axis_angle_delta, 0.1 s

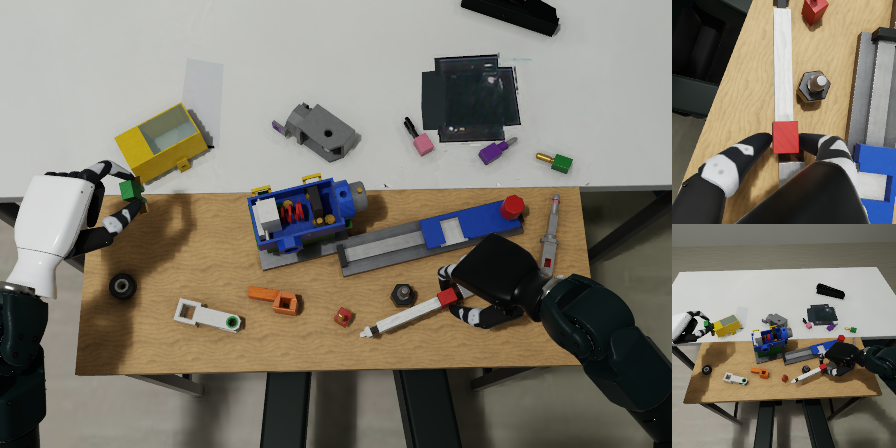R 366 -110 67, -13 42 -90, 92 38 5, 16, tips 7 76 187, 23 116 185, 7 87 132, -14 98 127, -34 112 121. L 468 290 203, 48 -74 -46, 86 31 40, 22, tips 11 103 181, 1 134 195, 15 94 146, 37 102 140, 57 114 131. Camera 180 39 1017, 29 0 -96, 1 -100 0

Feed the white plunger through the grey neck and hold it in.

right position: 4.1 -1.6 2.1; rotation: 0.18 -0.59 -0.78 2.6; gripper: 0.0; index: 0.0 0.0 0.0; ring: 0.0 0.0 0.0
left position: 0.0 -3.6 0.0; rotation: -0.80 -0.58 -0.16 3.2; gripper: 0.0; thumb: 0.0 0.0 0.0
